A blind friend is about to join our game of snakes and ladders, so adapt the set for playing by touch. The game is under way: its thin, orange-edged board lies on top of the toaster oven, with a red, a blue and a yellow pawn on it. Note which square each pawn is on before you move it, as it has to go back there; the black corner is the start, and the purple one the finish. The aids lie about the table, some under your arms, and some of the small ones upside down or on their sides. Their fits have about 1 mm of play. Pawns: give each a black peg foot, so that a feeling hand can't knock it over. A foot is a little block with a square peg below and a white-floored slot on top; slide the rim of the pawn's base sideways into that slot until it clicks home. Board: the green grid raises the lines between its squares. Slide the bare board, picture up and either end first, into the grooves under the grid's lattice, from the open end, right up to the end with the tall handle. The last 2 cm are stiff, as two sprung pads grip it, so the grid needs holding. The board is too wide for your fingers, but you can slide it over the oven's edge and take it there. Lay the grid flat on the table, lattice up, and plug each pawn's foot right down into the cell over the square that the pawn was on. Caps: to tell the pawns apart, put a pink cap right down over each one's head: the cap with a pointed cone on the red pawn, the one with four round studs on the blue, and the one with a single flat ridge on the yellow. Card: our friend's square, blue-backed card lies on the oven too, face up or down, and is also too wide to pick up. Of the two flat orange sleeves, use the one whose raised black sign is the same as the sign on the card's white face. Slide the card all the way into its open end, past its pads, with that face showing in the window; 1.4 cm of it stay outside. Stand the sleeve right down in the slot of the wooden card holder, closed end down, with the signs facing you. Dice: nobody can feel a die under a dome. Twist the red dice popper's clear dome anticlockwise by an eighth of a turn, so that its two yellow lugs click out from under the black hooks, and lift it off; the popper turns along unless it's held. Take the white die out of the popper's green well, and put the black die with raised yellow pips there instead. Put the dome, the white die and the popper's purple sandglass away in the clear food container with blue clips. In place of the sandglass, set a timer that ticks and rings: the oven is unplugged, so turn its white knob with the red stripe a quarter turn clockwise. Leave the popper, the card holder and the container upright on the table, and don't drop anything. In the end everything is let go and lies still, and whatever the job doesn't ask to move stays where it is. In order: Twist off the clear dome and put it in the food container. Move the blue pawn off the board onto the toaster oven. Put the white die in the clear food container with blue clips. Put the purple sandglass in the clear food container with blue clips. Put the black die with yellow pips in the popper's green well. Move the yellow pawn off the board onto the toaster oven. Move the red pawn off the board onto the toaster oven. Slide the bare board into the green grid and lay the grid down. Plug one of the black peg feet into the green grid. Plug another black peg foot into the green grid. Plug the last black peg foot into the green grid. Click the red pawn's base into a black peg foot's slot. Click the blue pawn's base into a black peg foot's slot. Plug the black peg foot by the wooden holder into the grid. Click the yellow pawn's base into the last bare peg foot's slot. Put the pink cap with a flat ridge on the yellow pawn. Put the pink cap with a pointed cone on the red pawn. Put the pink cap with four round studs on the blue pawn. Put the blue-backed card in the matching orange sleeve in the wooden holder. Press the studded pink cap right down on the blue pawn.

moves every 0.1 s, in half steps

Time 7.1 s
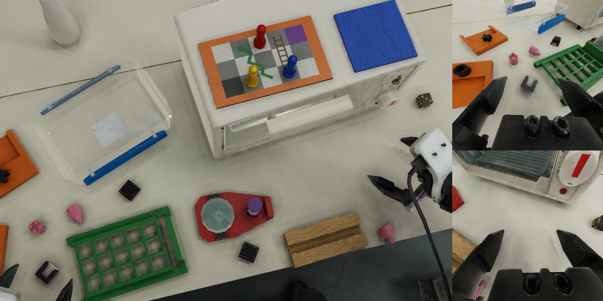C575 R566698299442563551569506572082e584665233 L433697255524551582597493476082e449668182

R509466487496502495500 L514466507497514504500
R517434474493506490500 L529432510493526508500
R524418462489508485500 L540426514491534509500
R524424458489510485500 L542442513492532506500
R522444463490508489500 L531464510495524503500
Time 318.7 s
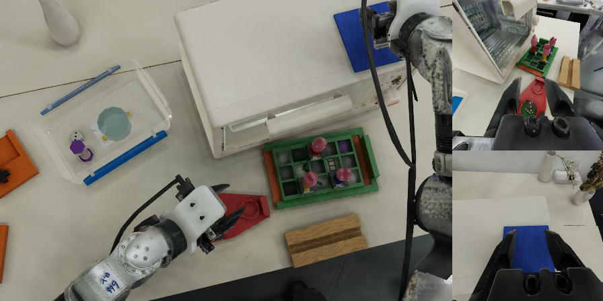C575 R551653341485568572597497524042e560627269 L505684281571546552560499420033e441665227

R476522558527500510500
R480518551524500509500
R495516531516502506500
R502518514510502502500
R508510494500502500500
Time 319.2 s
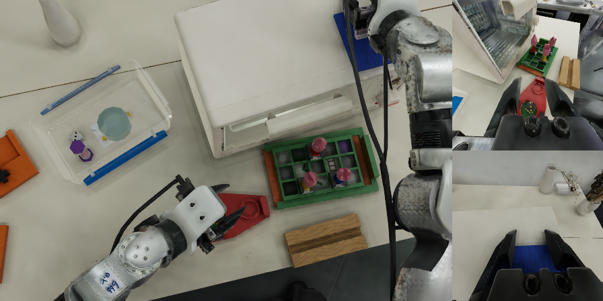C575 R548657348482558580597497524042e557633271 L505684281571546552560499420033e441665227

R508506481493500499500
R510508469484500499500
R511506466481500498500
R510506464481500498500
R509506467483500497500
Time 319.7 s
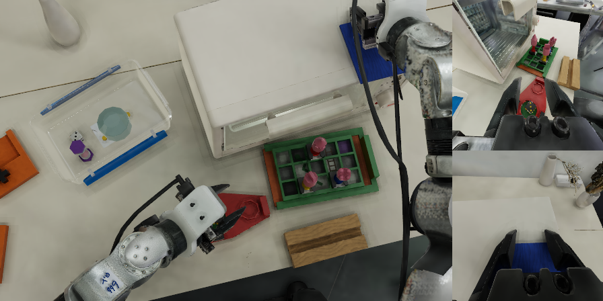C575 R550657343483565574597497524042e561632269 L505684281571546552560499420033e441665227

R507506472488500499500
R505506478491500500500
R506506480494500501500
R506506480494500501500
R506506480494500501500
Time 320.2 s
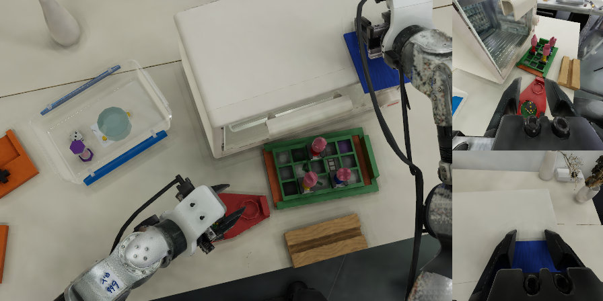C575 R551657339484568571597497524042e565632268 L505684281571546552560499420033e441665227

R504506480494500501500
R503506488
R501506493
R500506496
R500506496
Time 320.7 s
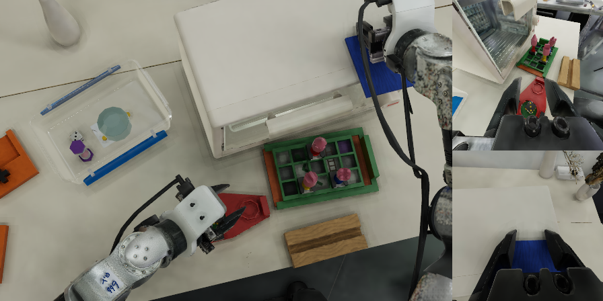C575 R552657338484569571597497524042e566632267 L505684281571546552560499420033e441665227

R500506496
R500506496
R501506497
R501506497
R501506497
R502504499
R502504499
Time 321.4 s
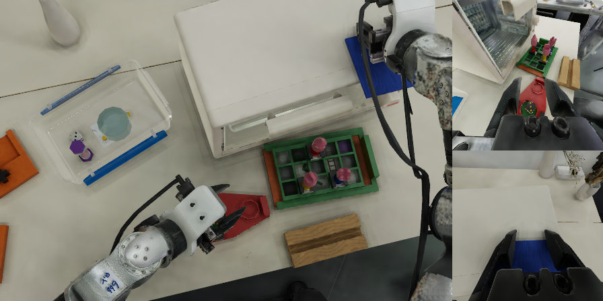C575 R552657337484569571597498524042e566632267 L505684281571546552560499420033e441665227

R502504499
R502504499
R502504499
R501494502
R500484504
R491466491
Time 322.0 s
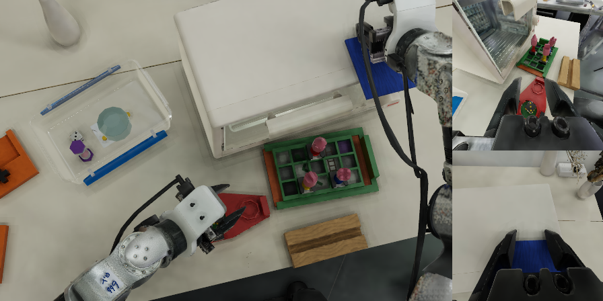C575 R552657337484571568597499524042e566632267 L505684281571546552560499420033e441665227

R488448479505500497500
R475442456517492494500
R464446442528486489500
R460456448529484491500
R458446453535480490500
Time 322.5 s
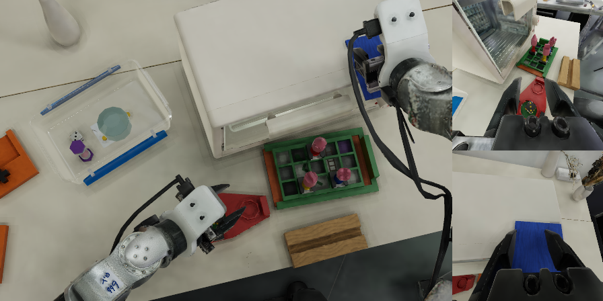C575 R549654326487569572595487529042e574635262 L505684281571546552560499420033e441665227

R474450455537482485500
R484454452541482479500
R483456455541480479500
R488456461541480479500e532508460
R491458467541480479500e530506460
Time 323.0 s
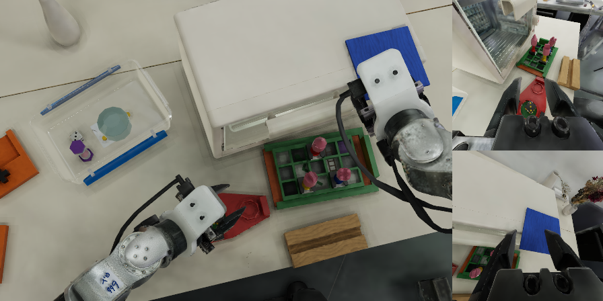C575 R547653315488557581585464538042e583637253 L505684281571546552560499420033e441665227

R495454471544482477500
R501452473545482474500
R498450477545482474500
R497450479546480476500
R496448482546480476495
